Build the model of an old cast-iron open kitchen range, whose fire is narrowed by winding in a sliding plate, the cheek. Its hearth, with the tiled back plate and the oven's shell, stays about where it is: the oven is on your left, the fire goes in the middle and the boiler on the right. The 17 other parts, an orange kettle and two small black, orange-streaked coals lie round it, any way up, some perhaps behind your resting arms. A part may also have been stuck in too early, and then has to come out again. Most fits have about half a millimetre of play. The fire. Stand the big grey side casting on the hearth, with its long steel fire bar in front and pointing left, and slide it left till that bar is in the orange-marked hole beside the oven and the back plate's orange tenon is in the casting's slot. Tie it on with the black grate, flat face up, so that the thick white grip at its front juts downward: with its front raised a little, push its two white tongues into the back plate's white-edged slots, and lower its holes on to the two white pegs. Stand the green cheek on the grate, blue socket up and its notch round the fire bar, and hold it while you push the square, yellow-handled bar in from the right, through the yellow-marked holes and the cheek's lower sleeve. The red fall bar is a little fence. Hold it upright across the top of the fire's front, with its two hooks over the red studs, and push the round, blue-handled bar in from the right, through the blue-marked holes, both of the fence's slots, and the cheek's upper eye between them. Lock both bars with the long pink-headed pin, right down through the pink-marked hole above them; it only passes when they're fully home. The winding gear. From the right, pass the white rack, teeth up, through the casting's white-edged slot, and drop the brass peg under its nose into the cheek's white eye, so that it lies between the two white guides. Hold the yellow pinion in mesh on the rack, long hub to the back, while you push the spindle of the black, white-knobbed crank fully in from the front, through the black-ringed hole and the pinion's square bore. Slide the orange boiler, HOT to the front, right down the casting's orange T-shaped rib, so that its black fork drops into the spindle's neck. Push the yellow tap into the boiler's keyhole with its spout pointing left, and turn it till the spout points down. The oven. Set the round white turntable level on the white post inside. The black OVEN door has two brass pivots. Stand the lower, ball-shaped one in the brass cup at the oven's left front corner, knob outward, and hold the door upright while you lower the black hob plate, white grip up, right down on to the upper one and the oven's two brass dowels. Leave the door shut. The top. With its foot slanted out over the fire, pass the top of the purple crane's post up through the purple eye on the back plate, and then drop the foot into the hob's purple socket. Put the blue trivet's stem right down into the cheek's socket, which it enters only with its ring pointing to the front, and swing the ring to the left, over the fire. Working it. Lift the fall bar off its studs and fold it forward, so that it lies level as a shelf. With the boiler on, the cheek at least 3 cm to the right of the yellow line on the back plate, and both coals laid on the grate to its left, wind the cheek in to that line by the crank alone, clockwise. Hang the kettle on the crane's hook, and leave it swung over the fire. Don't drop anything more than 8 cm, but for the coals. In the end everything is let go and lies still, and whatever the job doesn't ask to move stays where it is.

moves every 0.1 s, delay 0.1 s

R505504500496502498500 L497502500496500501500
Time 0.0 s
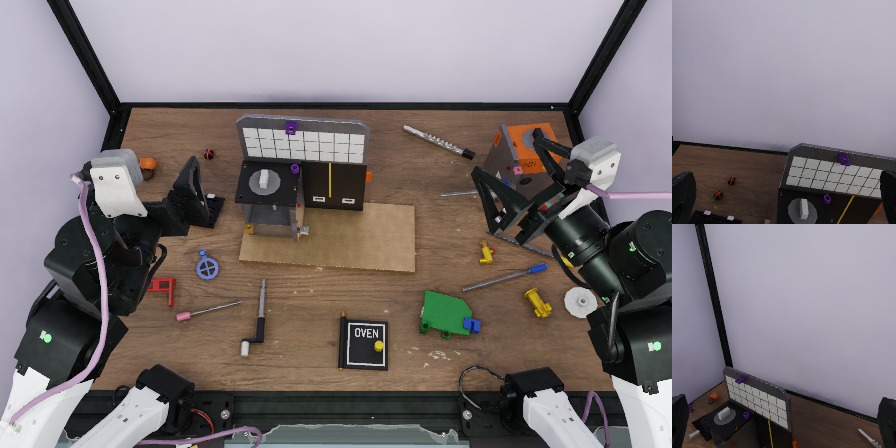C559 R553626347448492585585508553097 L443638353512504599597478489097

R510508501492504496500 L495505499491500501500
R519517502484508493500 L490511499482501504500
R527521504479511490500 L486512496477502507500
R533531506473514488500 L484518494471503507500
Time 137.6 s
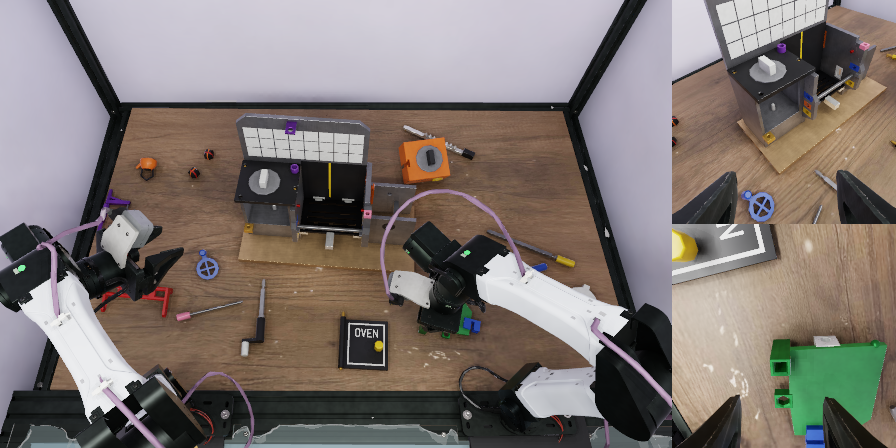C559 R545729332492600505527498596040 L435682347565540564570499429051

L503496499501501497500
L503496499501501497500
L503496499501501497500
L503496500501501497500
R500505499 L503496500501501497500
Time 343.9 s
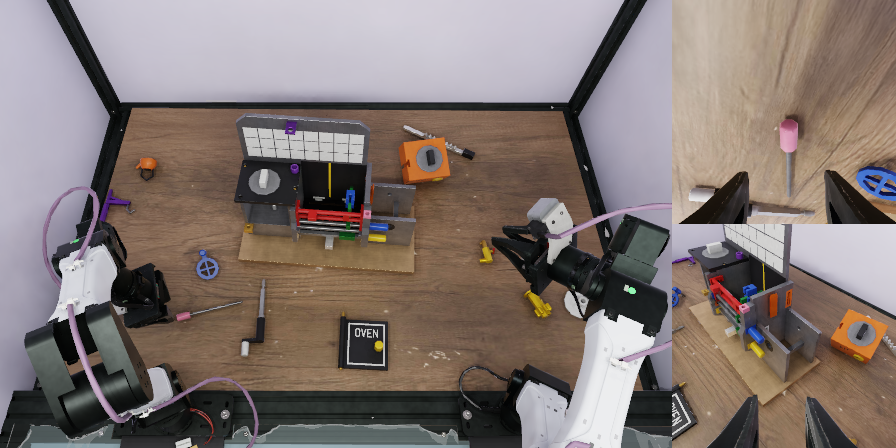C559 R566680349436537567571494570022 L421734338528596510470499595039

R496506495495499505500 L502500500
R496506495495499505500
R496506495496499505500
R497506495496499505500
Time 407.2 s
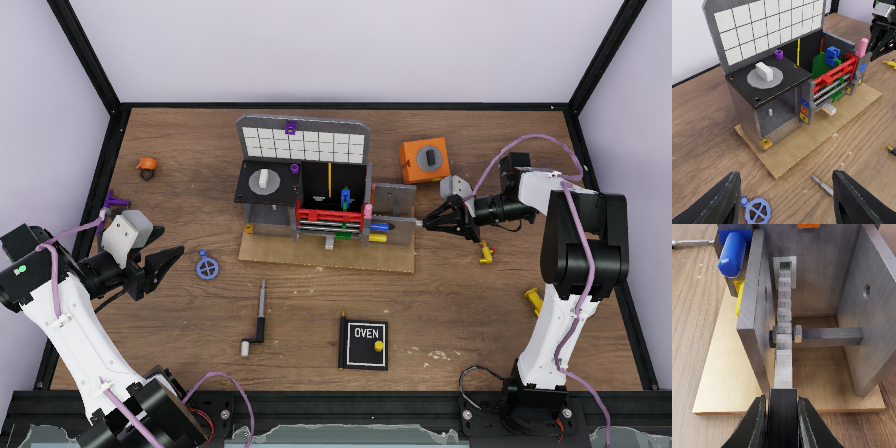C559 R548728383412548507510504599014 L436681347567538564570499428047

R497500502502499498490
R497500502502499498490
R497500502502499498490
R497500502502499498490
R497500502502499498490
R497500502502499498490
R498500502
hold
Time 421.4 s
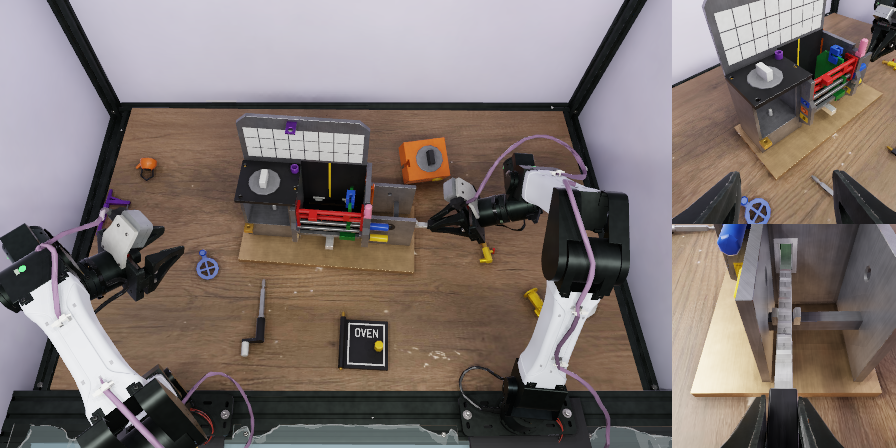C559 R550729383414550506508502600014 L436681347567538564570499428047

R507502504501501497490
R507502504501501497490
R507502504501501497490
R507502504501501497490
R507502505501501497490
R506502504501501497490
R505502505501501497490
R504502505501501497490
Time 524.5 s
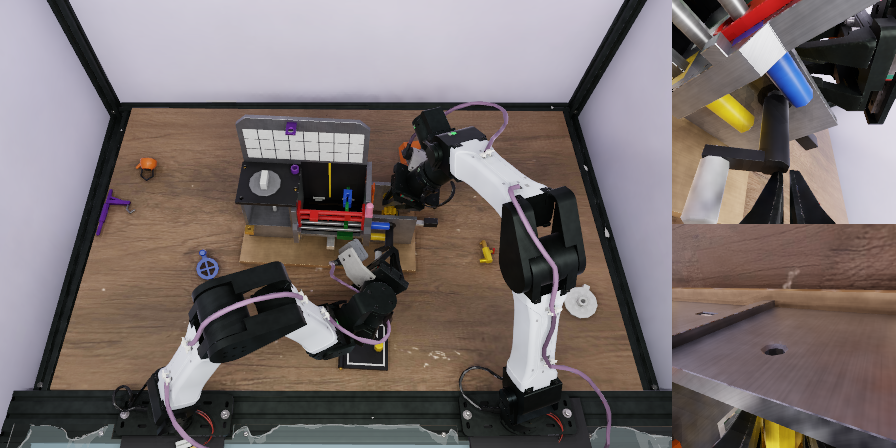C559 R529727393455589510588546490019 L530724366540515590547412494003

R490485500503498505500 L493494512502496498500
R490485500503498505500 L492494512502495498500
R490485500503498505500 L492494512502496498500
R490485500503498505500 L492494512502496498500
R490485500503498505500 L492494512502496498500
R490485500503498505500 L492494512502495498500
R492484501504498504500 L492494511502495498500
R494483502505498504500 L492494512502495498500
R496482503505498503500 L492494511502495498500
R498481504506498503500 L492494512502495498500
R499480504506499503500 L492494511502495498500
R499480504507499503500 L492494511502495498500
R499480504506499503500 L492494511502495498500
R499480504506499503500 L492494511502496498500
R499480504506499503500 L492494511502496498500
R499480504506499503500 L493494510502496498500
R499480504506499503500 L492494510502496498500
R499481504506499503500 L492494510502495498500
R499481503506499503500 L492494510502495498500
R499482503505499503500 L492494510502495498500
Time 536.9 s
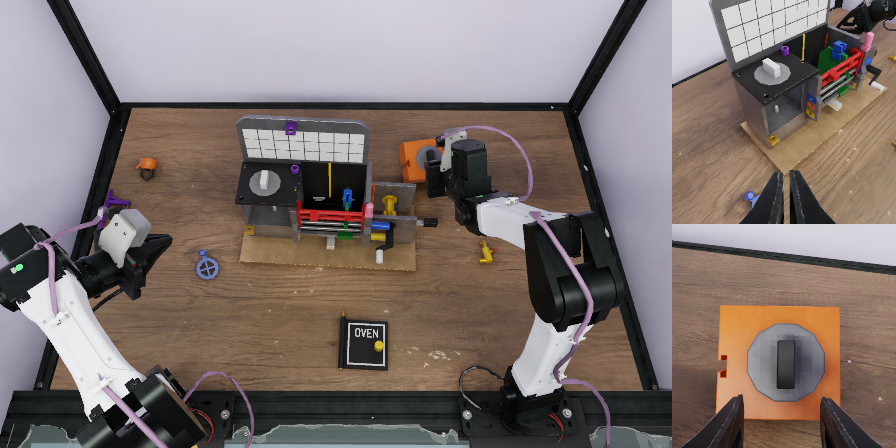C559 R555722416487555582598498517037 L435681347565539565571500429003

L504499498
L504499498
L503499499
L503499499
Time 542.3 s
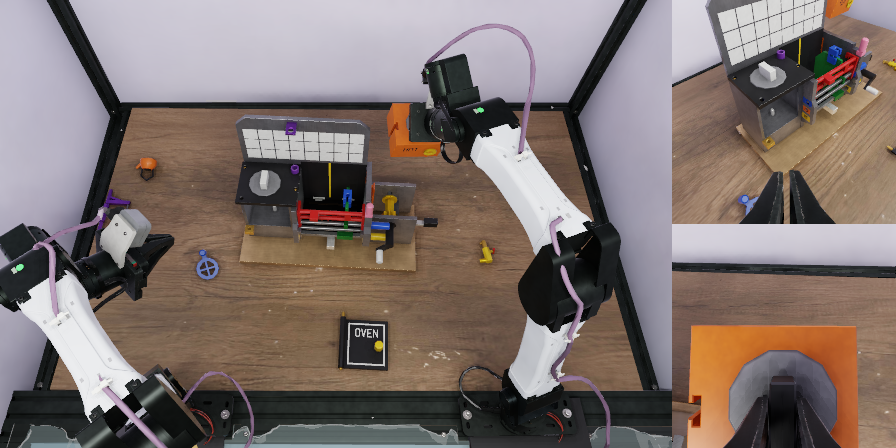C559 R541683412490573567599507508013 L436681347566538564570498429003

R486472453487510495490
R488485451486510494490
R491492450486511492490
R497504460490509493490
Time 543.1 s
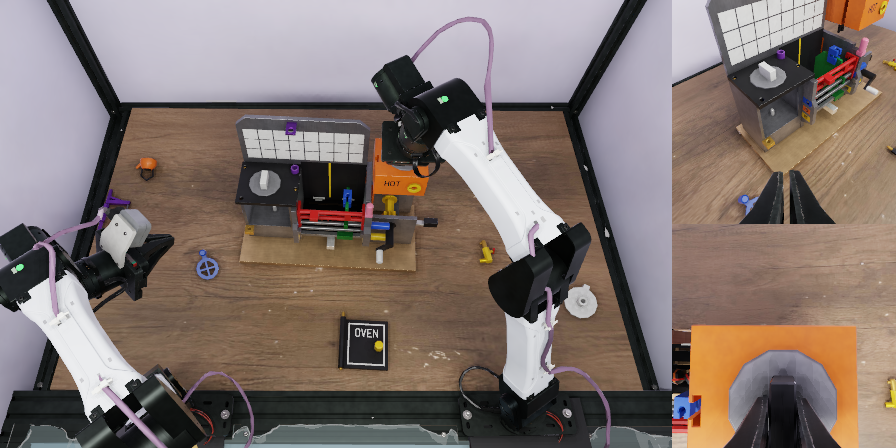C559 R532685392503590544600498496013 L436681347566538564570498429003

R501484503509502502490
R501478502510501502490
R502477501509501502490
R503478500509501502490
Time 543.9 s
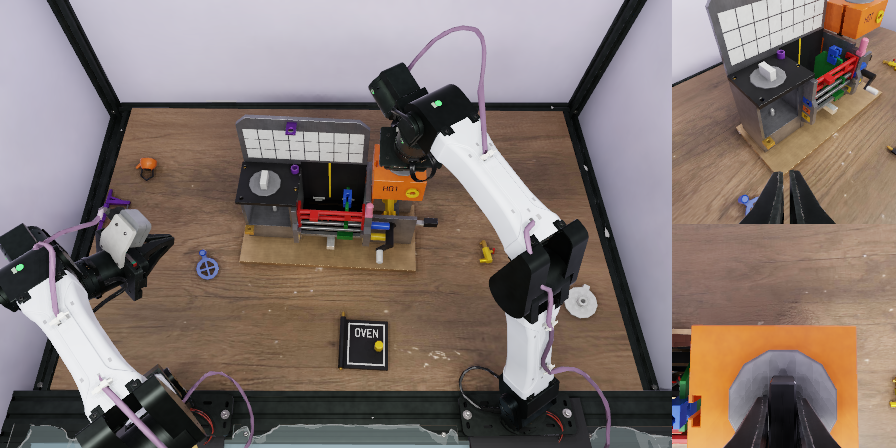C559 R532688393504590544600499495013 L436681347566538564570498429003

R503478498508501501490
R503478498508501501490
R503478499508501501490
R503478499508500501490
R503479499508500501490
R503481499507500501490
R503483499507500500490
R503485499506500500490
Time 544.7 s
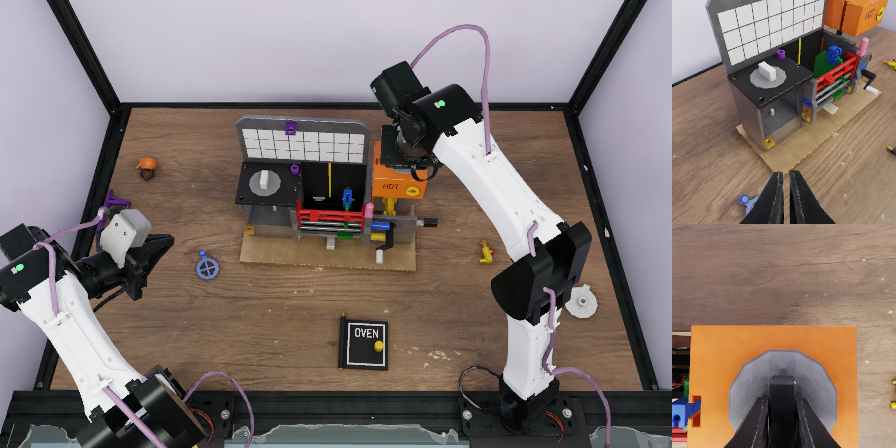C559 R532686393503589545600500494013 L436681347566538564570498429003

R503486499506500500490
R503485499506500500490
R503485498506500500490
R503485499506500500490
R503485499506500500490
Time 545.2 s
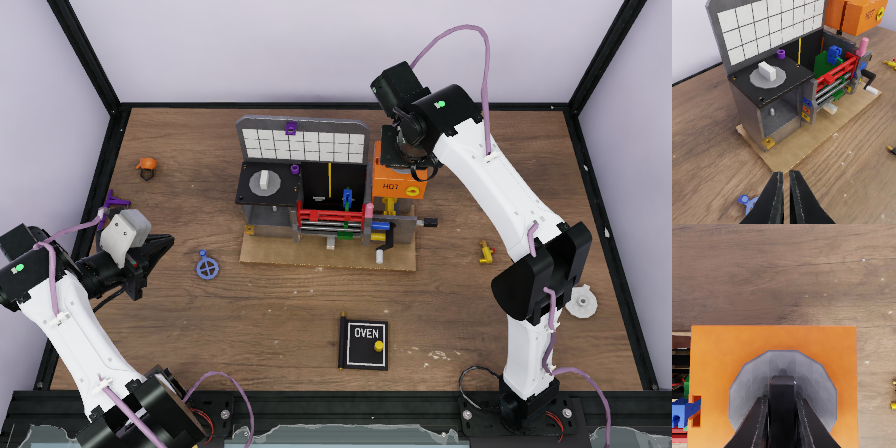C559 R532686393503589546600500494013 L436681347566538564570498429003

R503485499506500500490
R503485498506500500490
R503485499506500500490
R502486499505500500490
R501488500504500500490
R501491500504500500490
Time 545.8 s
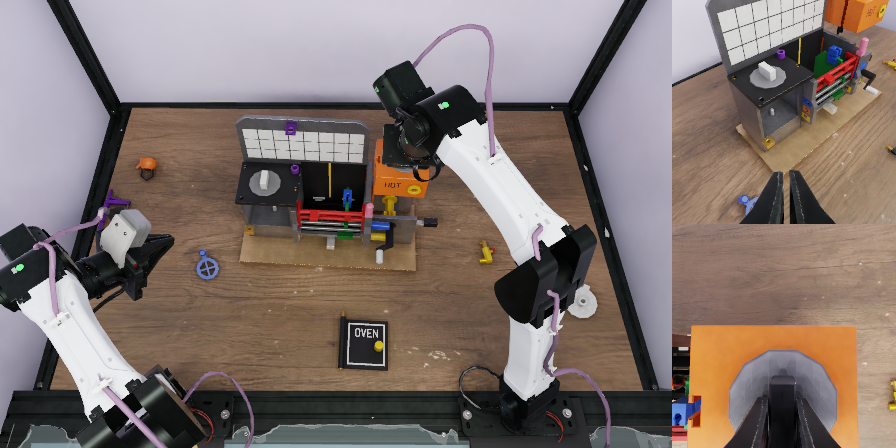C559 R533685392503588547600500494013 L436681347566538564570498429003

R500491500504500500490
R500494499503500499490
R500496499
R499499498
R498501497502499499490
R498501497
R497498498502499500490
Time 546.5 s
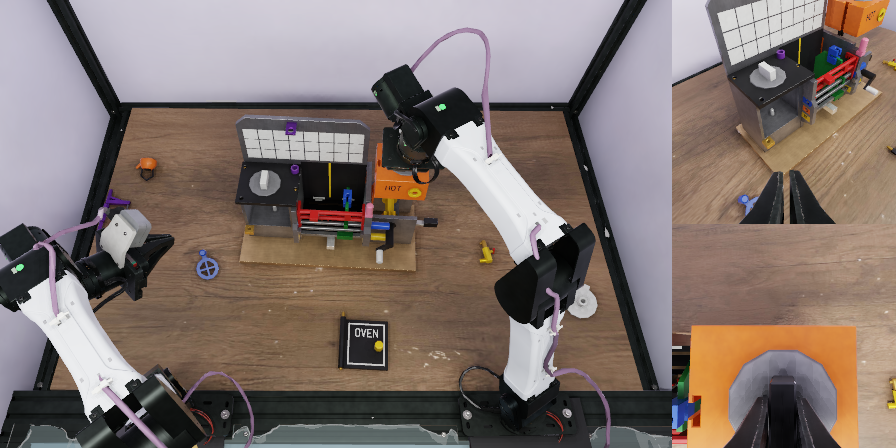C559 R533687392504589546600499494013 L436681347566538564570498429003

R496498498
R496498498
R496498497
R497496497
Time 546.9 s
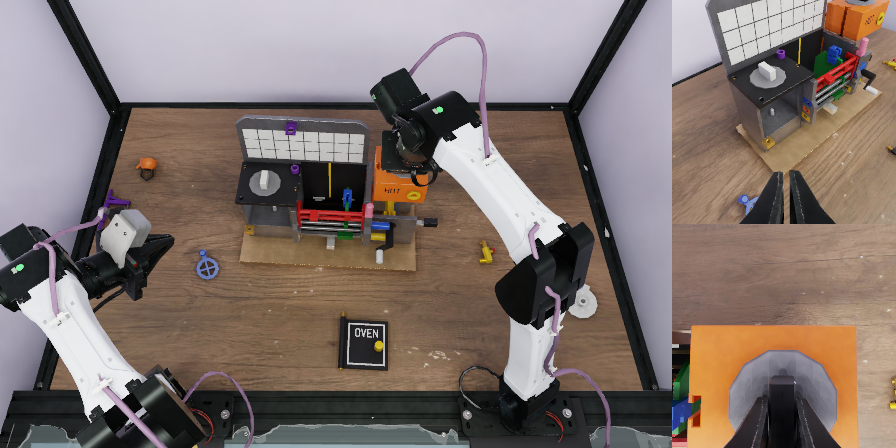C559 R533689392504589545600498494013 L436681347566538564570498429003

R497493498
R497493498
R497493498
R497493498
R497493498
R498493498
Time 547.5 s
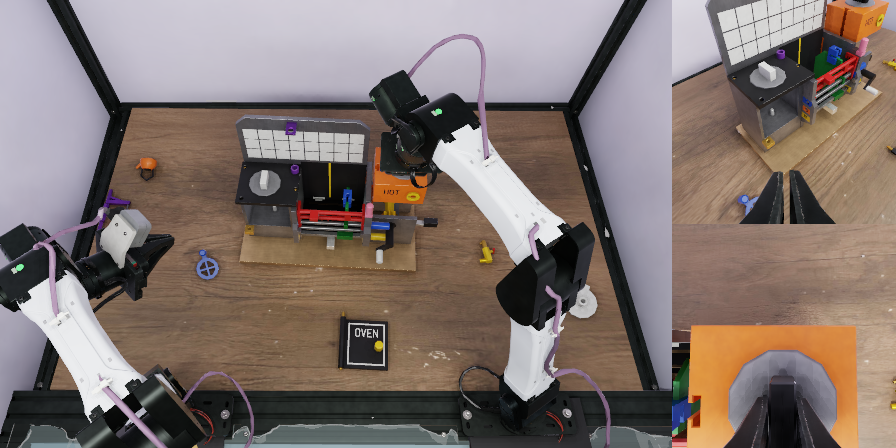C559 R532689392504589546600498495013 L436681347566538564570498429003

R500494499
R501496500
hold
hold
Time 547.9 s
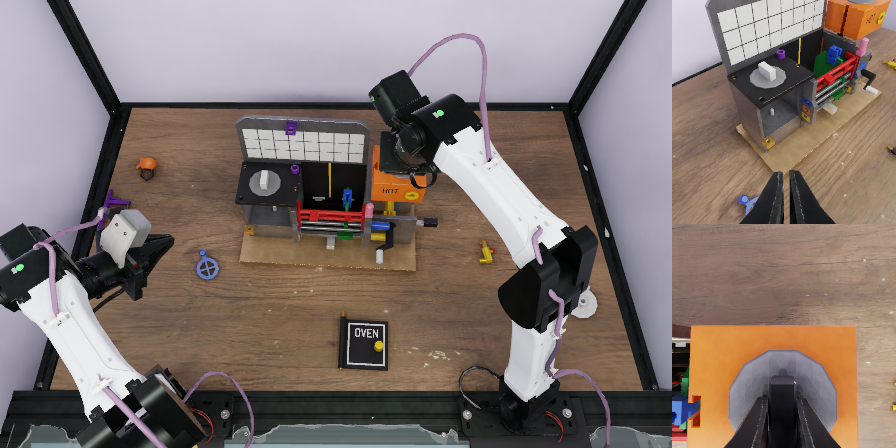C559 R532688391503588548600499495013 L436681347566538564570498429003

hold
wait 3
R500502500
R500505500
R499508500499500500490
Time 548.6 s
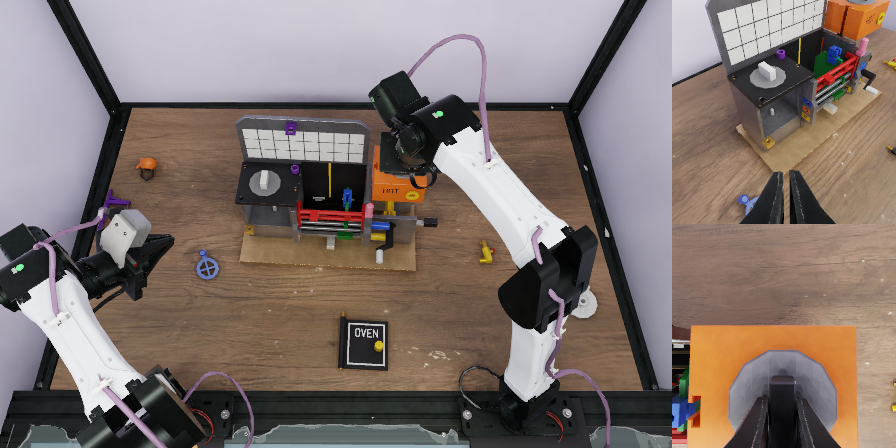C559 R532688391504588548600499495013 L436681347566538564570498429003

R499509501
R498506502
R498507501
R499507500500500499490
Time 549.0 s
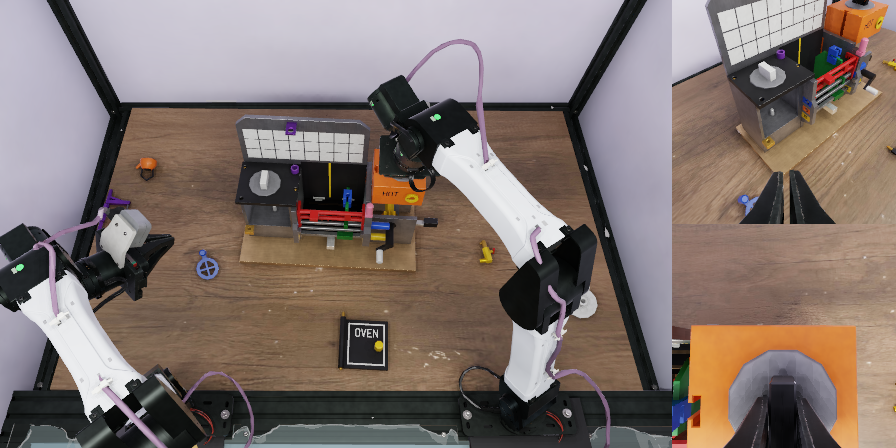C559 R532690391504588547600499495013 L436681347566538564570498429003

R499508500
R500507500
R500506500
R500505500
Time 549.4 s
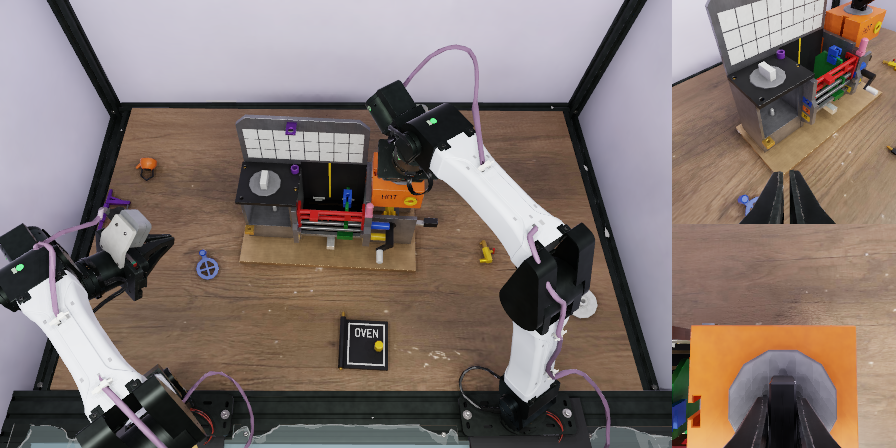C559 R532693391505588547600498495013 L436681347566538564570498429003

R500505500
R500506499
R500506499501500499490
R500507499
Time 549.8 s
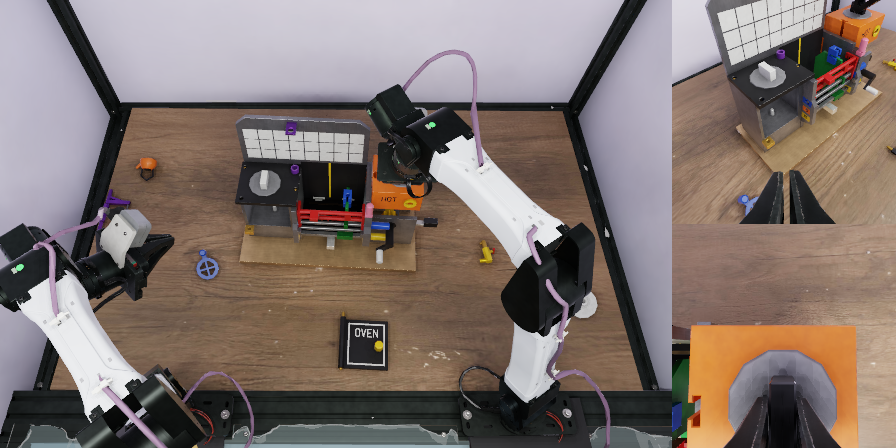C559 R532695391505588547600498494013 L436681347566538564570498429003

R500503499
R501499499
R501498499
R501497499
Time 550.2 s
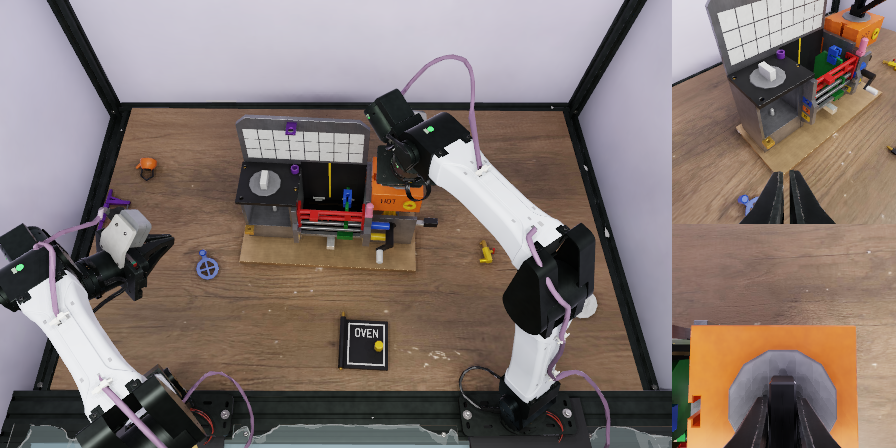C559 R532696391505588548600497494013 L436681347566538564570498429003

R501497499
R501497499
R501497499
R501497499
R501497499
R501497499
R501497499
R501497499
R501498499
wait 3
R500503499
R500505498
R499508498
R499511497499499501490
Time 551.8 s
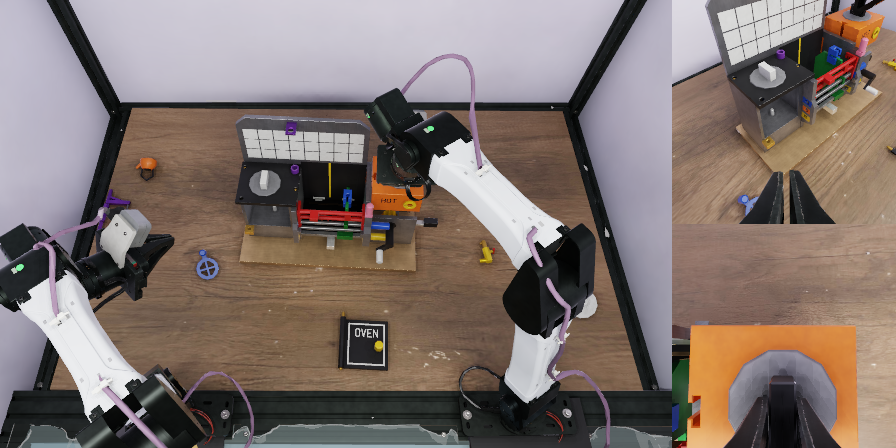C559 R532695391505587548600497494013 L436681347566538564570498429003

R499512497
R498516497
R498518497498500500490
R498520497
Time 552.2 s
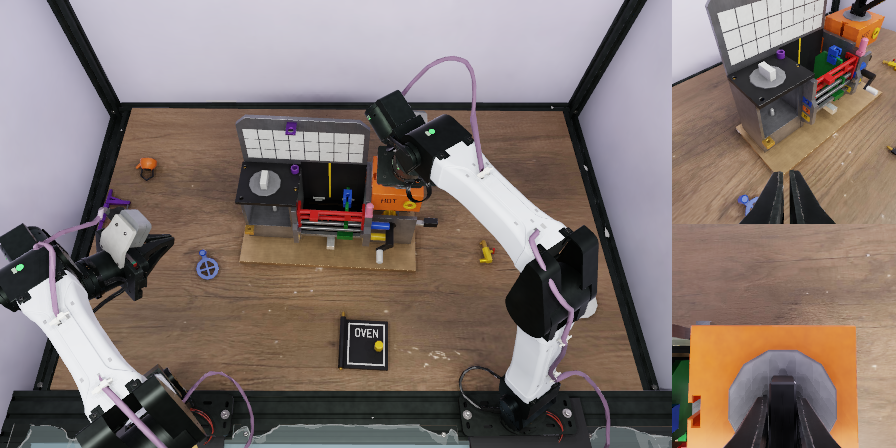C559 R532696391505587550600498494013 L436681347566538564570498429003

R498520498499500499490
R499519499
R499522499
R500525501
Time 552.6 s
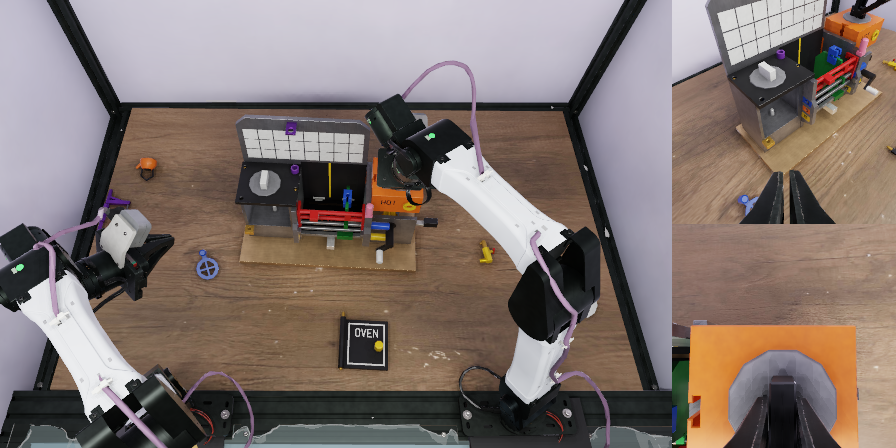C559 R532696391504586551600498494013 L436681347566538564570498429003

R500528501497500499490
R500527501496500498490
R499527501496500498490
R499527501495500498490
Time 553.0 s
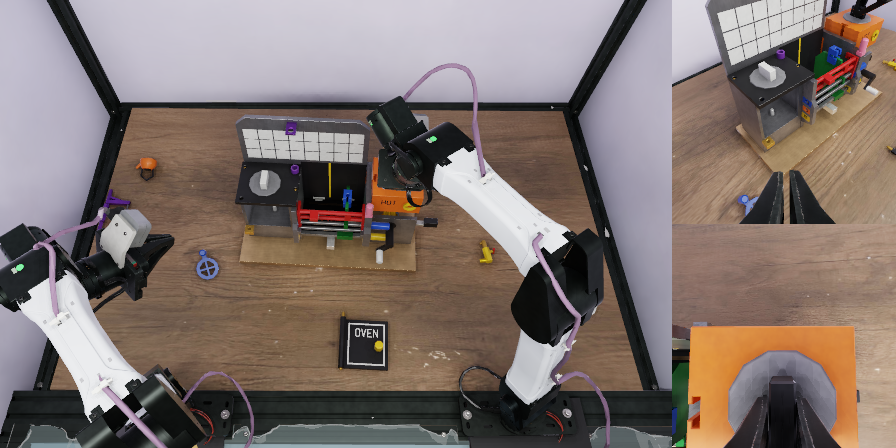C559 R532697391504585552600499494013 L436681347566538564570498429003

R499527501495500498490
R499527501495500498490
R499527501495500498490
R499527501495500498490
R499526500496500498490
R500500500500500500490
hold
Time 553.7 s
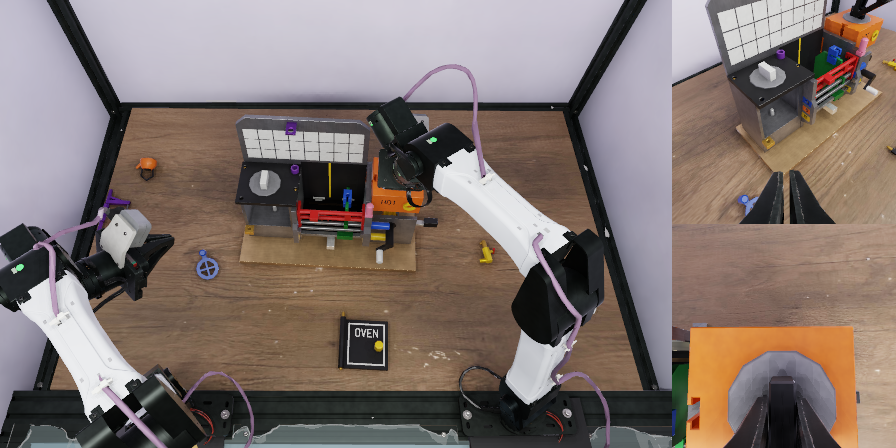C559 R532697391504585553600499493013 L436681347566538564570498429003

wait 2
R499501500498500499490
R499500500496499499490
R499500500494499498490
R499500500495499498490
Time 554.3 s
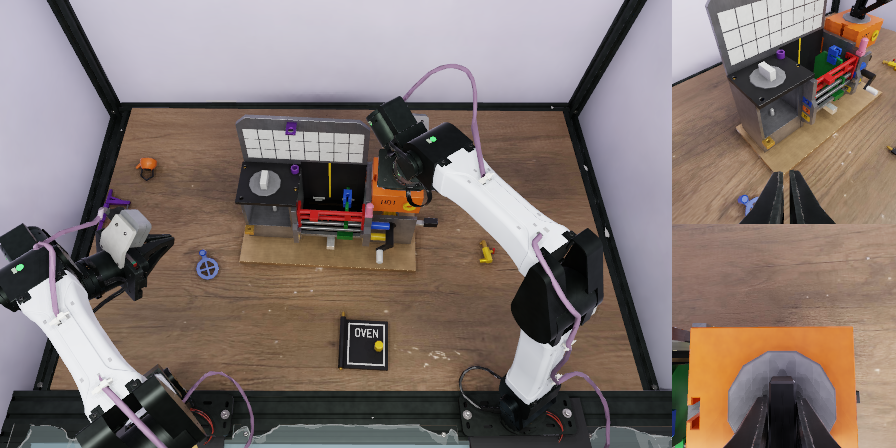C559 R532697391505585552600499493013 L436681347566538564570498429003

R499499499496499499490
R499498499
R500497499
R500497499
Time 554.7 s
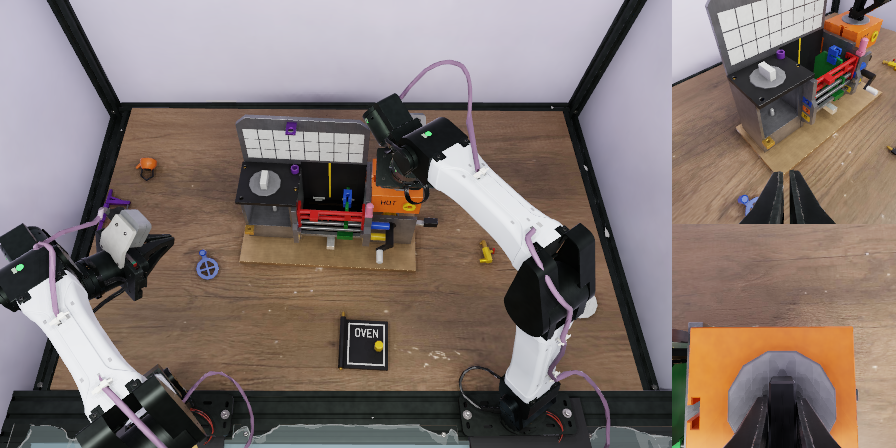C559 R532698391506587550600497493013 L436681347566538564570498429003

R500497499
R500497499
R500497499
R499498498
R499499498
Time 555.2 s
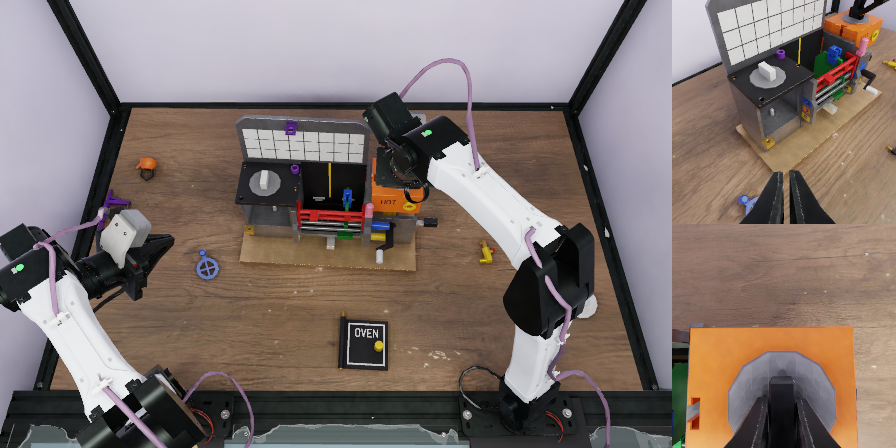C559 R532697391506587549600496493013 L436681347566538564570498429003

R498501498
R499501498
R499507496497499500490
R499513495496498499490
R500518494495498501490
R502522493494498502490
R502525492493498502490
R501522491494498502490
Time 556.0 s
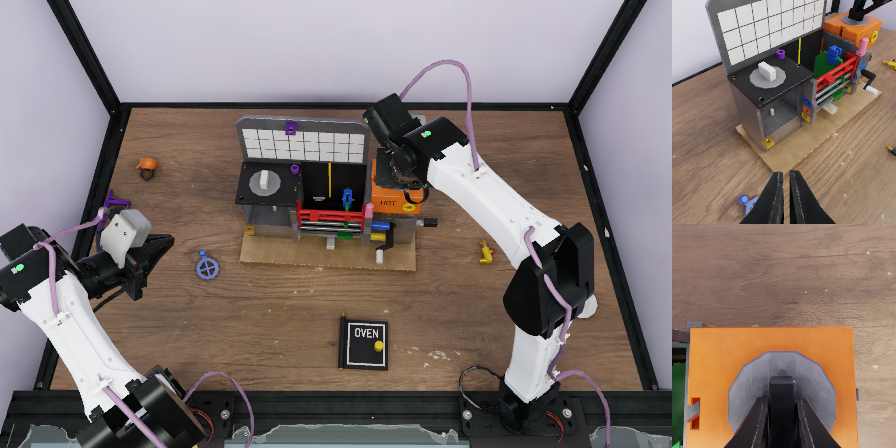C559 R532698391506587549600497493013 L436681347566538564570498429003

R500517490496498500490
R500516490498498498490
R500513490498498496490
R500511491498499494490
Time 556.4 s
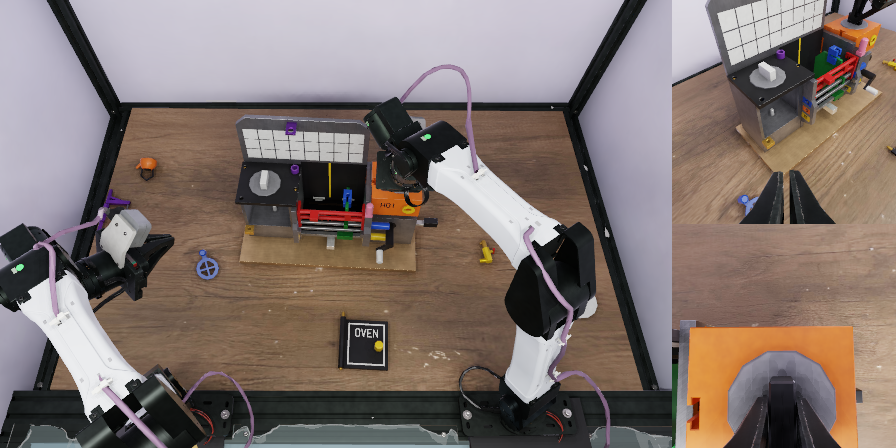C559 R532700391506587549600497494013 L436681347566538564570498429003

R500508492495499493490
R500508493493499492490
R501508493490499495490
R501509493490498497490
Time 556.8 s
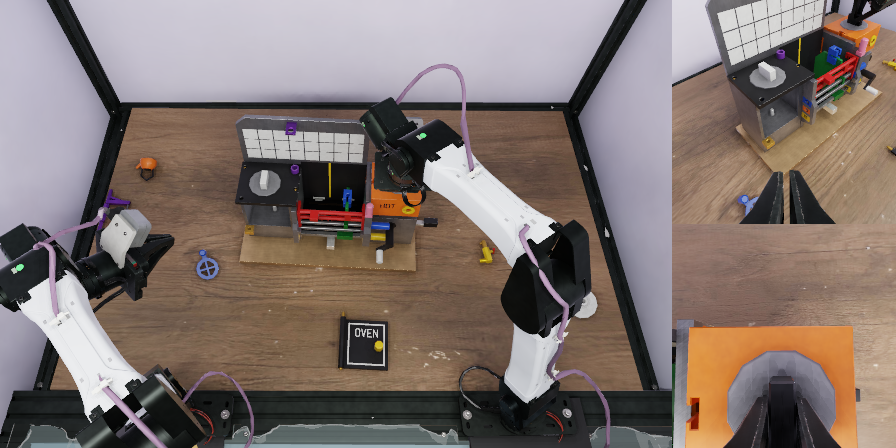C559 R532700391509588547600494493013 L436681347566538564570498429003

R502510493492497501490
R502510494494497504490
R500510492496497503490
R500509492499497501490
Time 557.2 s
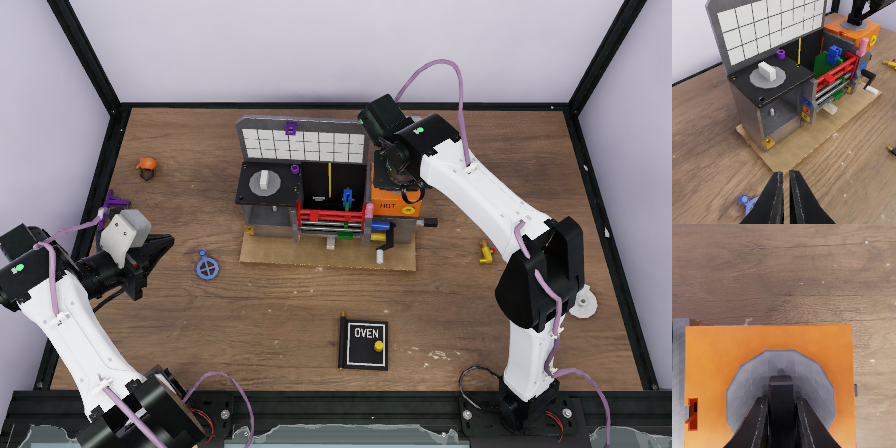C559 R532701391509589545600493493013 L436681347566538564570498429003

R500509492499497500490
R499508492498497500490
R501505492498497500490
R501504492498498500490
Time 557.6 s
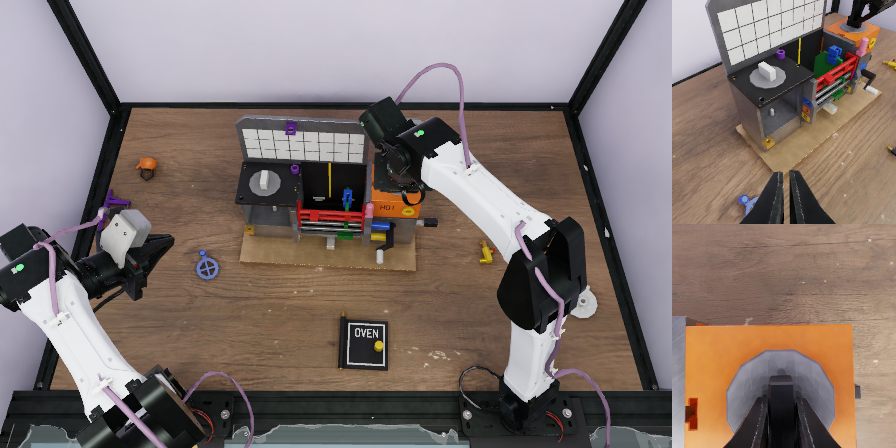C559 R532702391509589545600494493013 L436681347566538564570498429003

R501505492498498500490
R501504492498497500490
R501504492498498500490
R501504493498498500490
R501504492498498500490
R501504492498497500490
R501504492498497500490
R501504492498498500490
R501504492498498500490
R501504492498498500490
R501504492498498500490
R501504492498498500490
R501504493498498500490
R501503493498498500490
R501501493498498500490
